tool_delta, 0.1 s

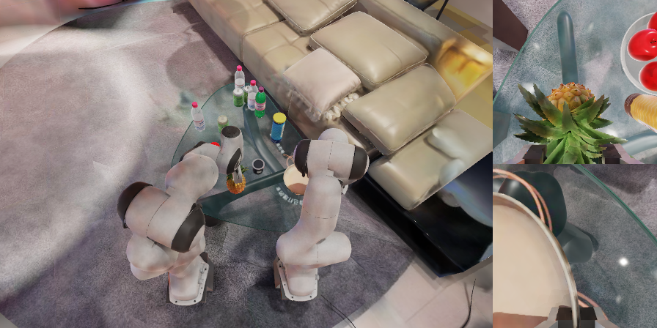R 380 1244 589, -33 93 18, 81 37 -45, 5. L -59 1036 585, 0 100 1, -23 -1 97, 35. Camera 1268, 0 86 51, 100 0 0

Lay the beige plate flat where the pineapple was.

R500501500500500499495 L491505513501500500490
